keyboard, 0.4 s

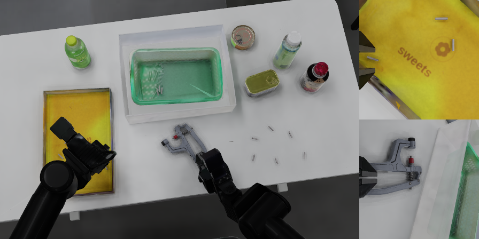R 66 1346 261, -37 64 67, 88 0 48, 3. L -228 1309 243, 0 100 7, 68 -6 73, 23. Camera 1368, 0 96 27, 100 0 0

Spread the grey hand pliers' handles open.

R> x1 L> a1
